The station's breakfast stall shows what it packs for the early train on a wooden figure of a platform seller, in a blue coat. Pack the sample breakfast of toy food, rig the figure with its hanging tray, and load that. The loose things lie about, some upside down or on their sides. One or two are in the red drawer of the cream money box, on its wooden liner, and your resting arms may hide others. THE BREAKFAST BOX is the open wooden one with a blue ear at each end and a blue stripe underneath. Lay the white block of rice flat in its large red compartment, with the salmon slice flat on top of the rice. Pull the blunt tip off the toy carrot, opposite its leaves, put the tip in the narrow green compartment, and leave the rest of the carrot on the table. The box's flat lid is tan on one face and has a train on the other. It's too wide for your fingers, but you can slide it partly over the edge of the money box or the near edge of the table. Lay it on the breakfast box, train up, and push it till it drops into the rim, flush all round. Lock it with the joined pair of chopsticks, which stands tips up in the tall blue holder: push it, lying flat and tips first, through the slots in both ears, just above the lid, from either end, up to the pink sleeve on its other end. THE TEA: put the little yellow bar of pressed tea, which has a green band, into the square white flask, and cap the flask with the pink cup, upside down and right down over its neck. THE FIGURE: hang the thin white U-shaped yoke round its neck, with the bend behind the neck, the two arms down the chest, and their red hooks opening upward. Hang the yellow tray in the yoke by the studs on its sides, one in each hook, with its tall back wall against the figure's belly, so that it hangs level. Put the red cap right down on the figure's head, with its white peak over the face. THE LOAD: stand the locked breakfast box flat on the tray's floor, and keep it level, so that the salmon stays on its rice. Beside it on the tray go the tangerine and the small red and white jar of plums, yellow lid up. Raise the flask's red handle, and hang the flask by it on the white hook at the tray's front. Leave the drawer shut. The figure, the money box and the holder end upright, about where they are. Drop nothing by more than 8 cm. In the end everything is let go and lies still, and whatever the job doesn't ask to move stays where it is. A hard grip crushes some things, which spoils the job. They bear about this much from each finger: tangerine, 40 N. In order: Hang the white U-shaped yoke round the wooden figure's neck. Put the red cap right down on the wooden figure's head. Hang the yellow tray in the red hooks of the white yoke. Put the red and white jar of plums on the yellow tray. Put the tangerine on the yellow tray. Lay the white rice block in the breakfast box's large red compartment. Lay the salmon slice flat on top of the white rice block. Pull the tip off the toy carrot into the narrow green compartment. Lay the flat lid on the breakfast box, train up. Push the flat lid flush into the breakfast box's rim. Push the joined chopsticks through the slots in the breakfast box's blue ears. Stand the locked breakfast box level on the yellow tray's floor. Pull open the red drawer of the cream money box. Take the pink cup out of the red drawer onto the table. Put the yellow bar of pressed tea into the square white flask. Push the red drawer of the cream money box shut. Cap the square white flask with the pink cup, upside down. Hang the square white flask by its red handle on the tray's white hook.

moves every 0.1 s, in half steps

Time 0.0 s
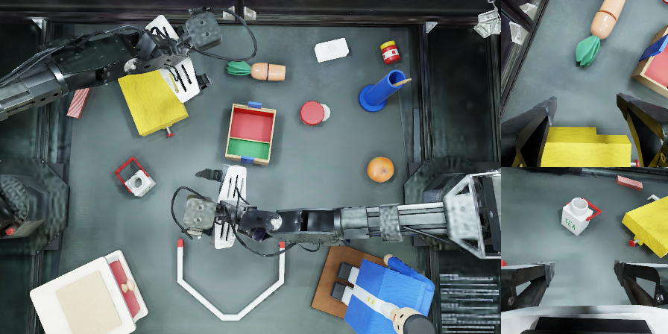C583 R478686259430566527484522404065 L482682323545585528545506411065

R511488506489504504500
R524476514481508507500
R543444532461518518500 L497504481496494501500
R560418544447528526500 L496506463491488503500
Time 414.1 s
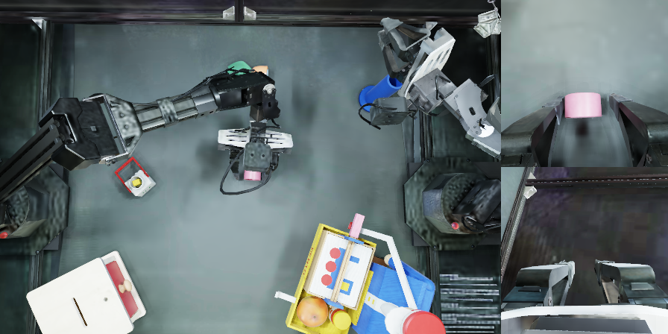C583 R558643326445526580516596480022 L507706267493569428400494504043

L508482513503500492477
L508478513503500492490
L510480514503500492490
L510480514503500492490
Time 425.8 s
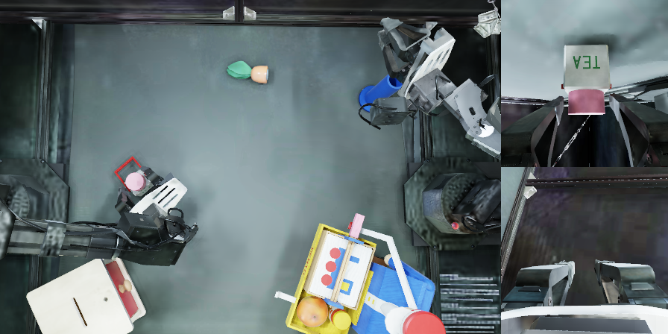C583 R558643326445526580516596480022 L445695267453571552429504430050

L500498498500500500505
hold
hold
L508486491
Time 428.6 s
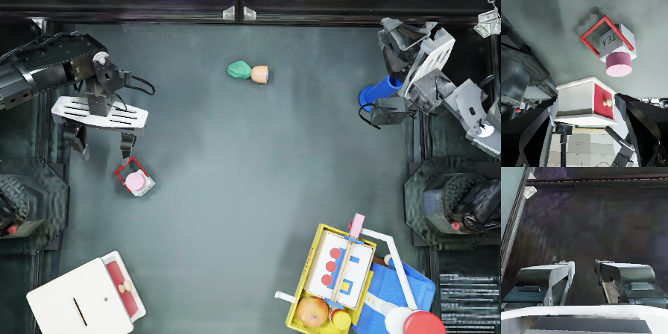C583 R558643326445526580516596480022 L436678272489581442599509494062

L494534511503428492500
L496546510503428494500
L499552506501428494500
L501560506501428492500
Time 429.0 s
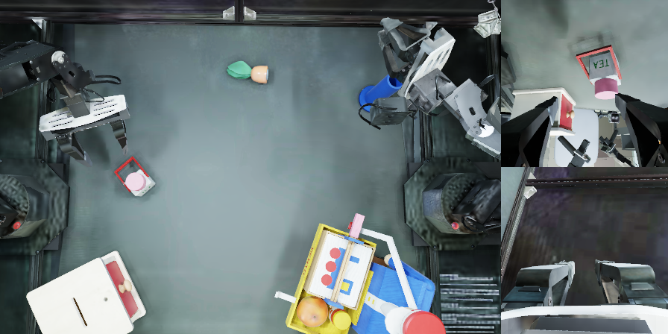C583 R558643326445526580516596480022 L435686274517582446592505538062

L501564506503426492500
L501554504503438494500
L501542504501452496500
L502524500498474498500
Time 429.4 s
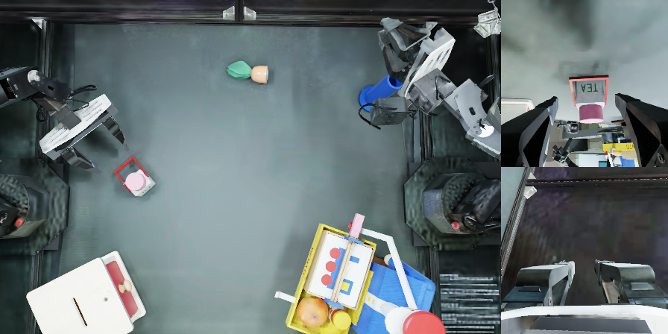C583 R558643326445526580516596480022 L435695275537582457574501567062

L500512498498488500500
L501504496
L501504496
L501504496
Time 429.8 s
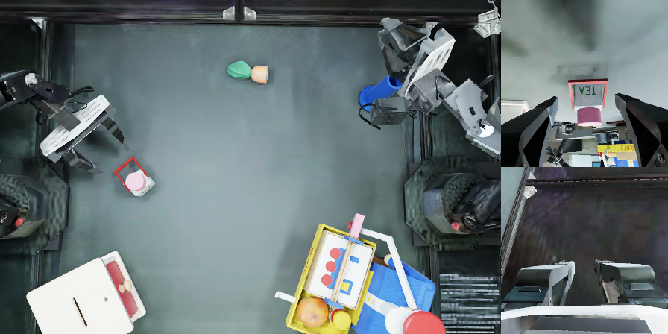C583 R558643326445526580516596480022 L436696275538582458572501569062

L501504496
L501502496
hold
hold
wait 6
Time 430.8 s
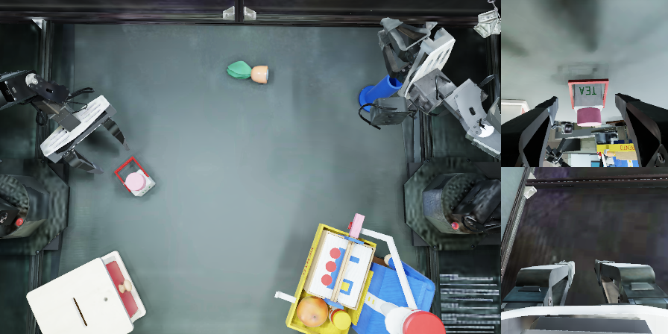C583 R558643326445526580516596480022 L436696275539582458572502569062

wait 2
L502504498
L505508497
L510518491502502502500
L514524488
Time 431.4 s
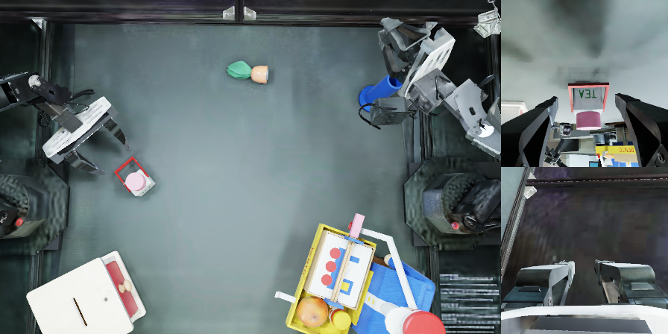C583 R558643326445526580516596480022 L436698274538582458571502570062

L512520486
L512518488504502501500
L510516489
L508516489
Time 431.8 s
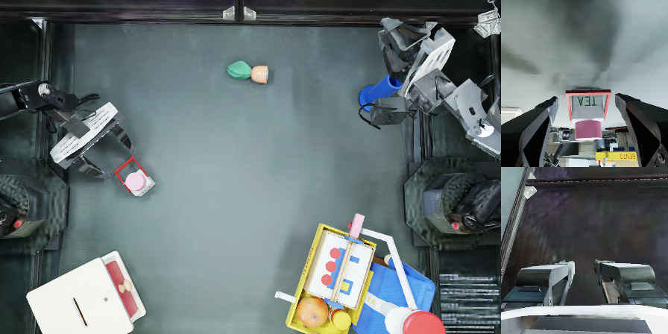C583 R558643326445526580516596480022 L438701273538583459571502570062

L508514489502504500500
L508512491
L508512491
L508512491502504500500
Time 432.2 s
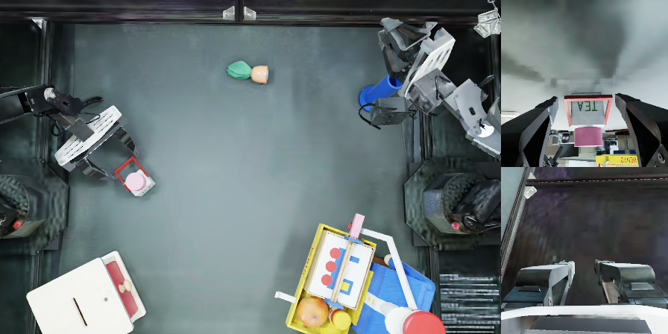C583 R558643326445526580516596480022 L439703272537584460571502570062

L505508493
L501502494
L501500496
hold
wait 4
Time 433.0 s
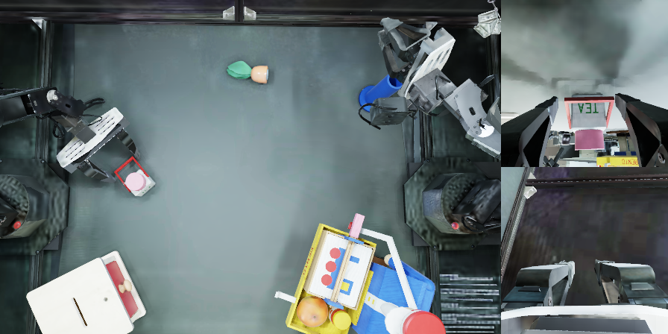C583 R558643326445526580516596480022 L439704271537584459572502570062

hold
hold
hold
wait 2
L500500500500500500478
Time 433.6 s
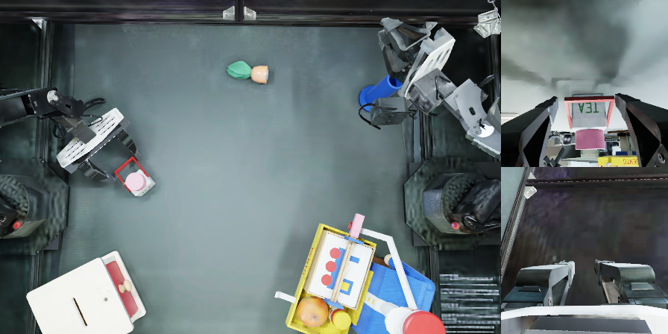C583 R558643326445526580516596480022 L440704271537584460572502569058

L500500500500500500478
L500500500500500500487
L500500500500502500490
L500500500500500500490
L500500500500500500490
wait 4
L500496500507502507490
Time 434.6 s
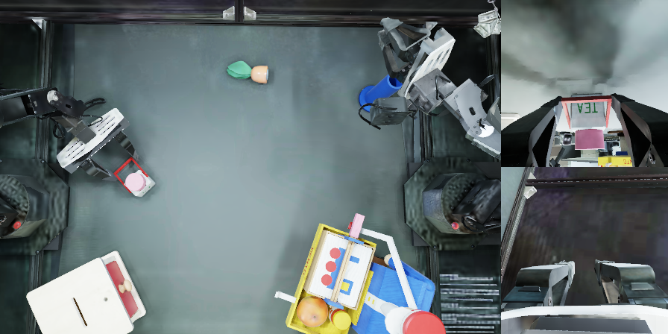C583 R558643326445526580516596480022 L439704271536584460572502569052

L498494502512500512490
L497486504527502523490
L496480510537502533490
L498476510546504540490
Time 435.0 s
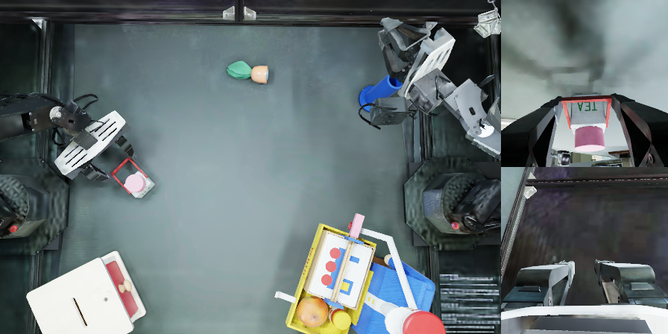C583 R558643326445526580516596480022 L439701271522594474571503571052

L498474512548506540490
L500474510548508540490
L502472511548506540490
L503472509550506543490
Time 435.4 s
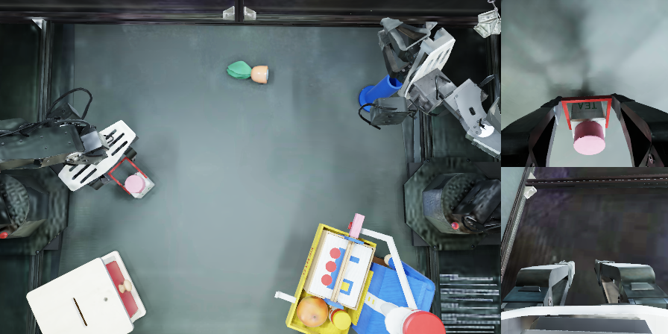C583 R558643326445526580516596480022 L438697271497600501571502571052

L505472509550506543490
L509472508548506542490
L509472506547504544490
L512474502549502545490
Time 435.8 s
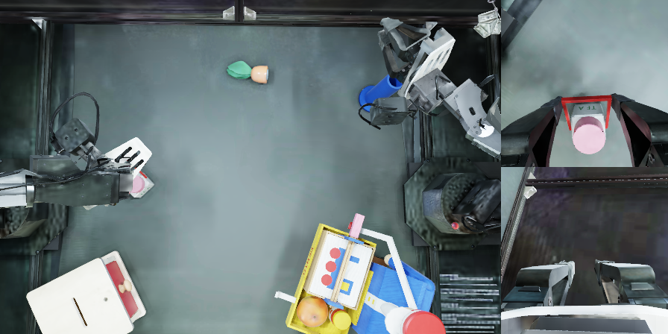C583 R558643326445526580516596480022 L439692271471591528572501569052

L512474500550500543490
L515474496550502543490
L517476497548500542490
L519478493548500540490
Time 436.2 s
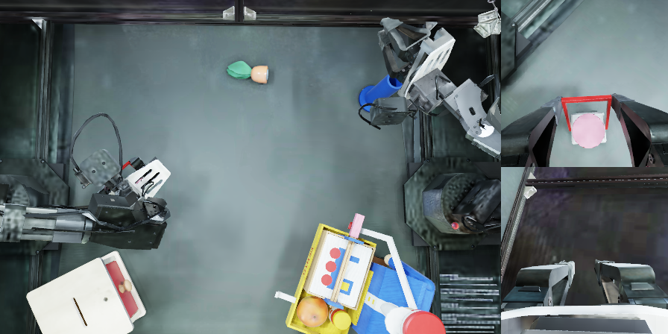C583 R558643326445526580516596480022 L440689269450569552573501568052

L520478491548500540490
L522482489548500540490
L524482488548500540490
L520468489539500531490
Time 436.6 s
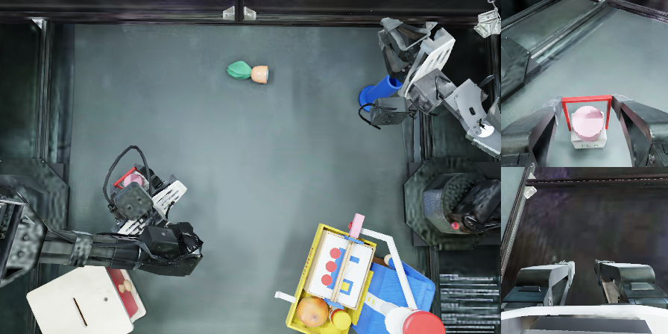C583 R558643326445526580516596480022 L443686267436537568573502568052

L517454493531500521490
L515432496517500509490
L511420498506502501490
L517430493487512490490
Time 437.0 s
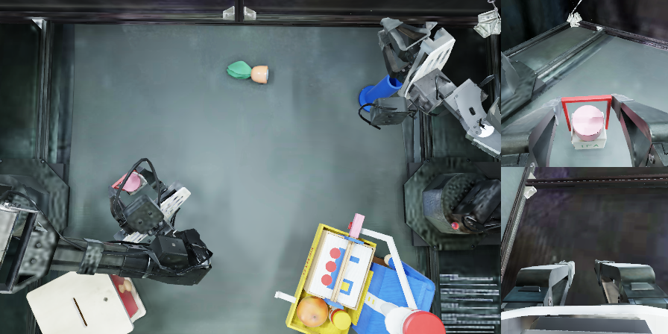C583 R558643326445526580516596480022 L445677266435526571574503567052

L524444488473520479490
L529466485466528474490
L533480483462530473490
L531488483461532475490
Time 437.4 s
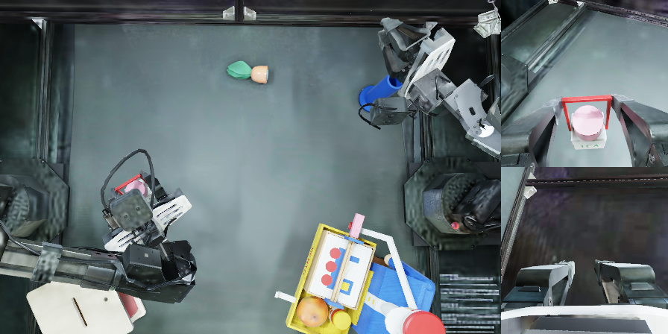C583 R558643326445526580516596480022 L449673263448546572583506556052

L529492483461534477490
L530494481463536480490
L530496479463538480490
L532496479465538480490
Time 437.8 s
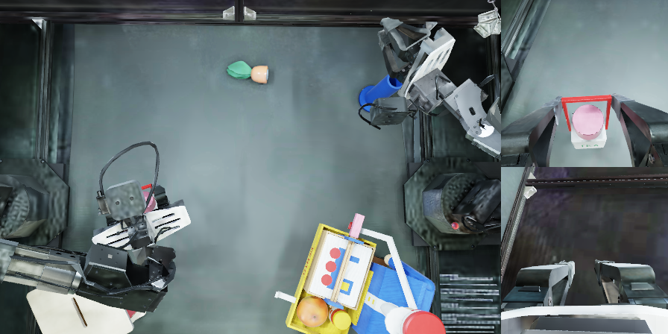C583 R558643326445526580516596480022 L454673259473570566595507531052

L534494479467540478490
L534494479469540479490
L536494478471542479490
L536494476473544479490
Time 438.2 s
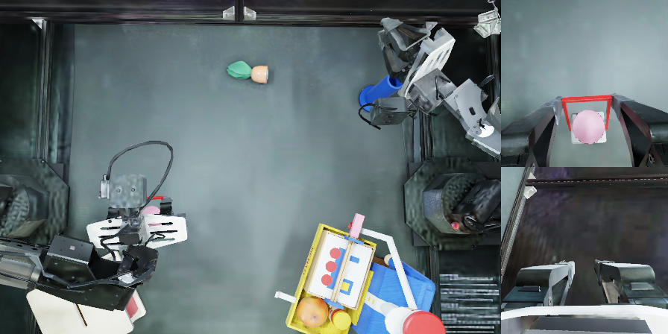C583 R558643326445526580516596480022 L460674254497584554600501505052

L538494476475546480490
L540494476477546478490
L542494477480546476490
L542494479482544477490
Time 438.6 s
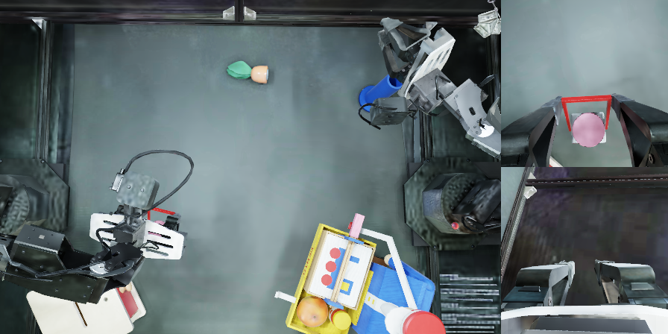C583 R558643326445526580516596480022 L466675248521590538596489475052

L544494481486544475490
L546492479488546474490
L546492477490546472490
L549490476493546470490
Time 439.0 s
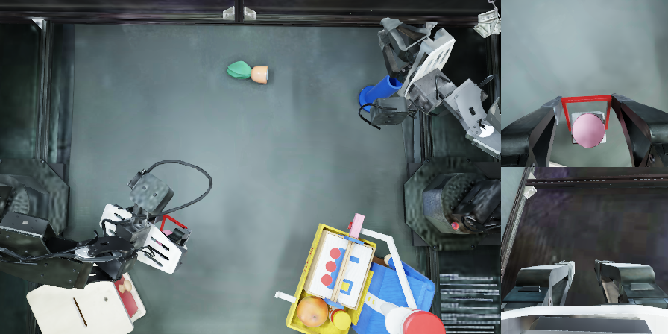C583 R558643326445526580516596480022 L472675244539589524584475452052

L549492476495546471490
L551492476497546469490
L551490474499544467490
L553490472504544466490
